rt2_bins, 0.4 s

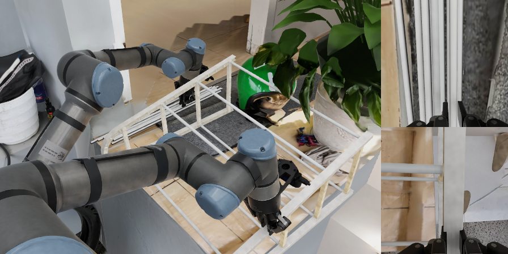R 356 -468 181, 18 -14 -97, -26 -96 9, 17. L 831 172 44, 2 24 -97, -22 -95 -24, 15. Camera -221 -644 953, 63 47 -62, 59 -80 0

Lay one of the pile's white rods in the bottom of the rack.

0 128 128 128 128 128 128 255 129 128 126 125 127 126 210
